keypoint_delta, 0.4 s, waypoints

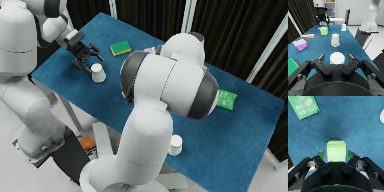R 180 986 651, -1 100 0, -66 -1 -75, 85. L -238 977 771, 73 47 -50, -56 -1 -83, 85. Camera 1062, 0 85 52, 100 0 0

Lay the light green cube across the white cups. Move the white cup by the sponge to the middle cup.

R500514500500499500500500500 L514514485499507504498506505
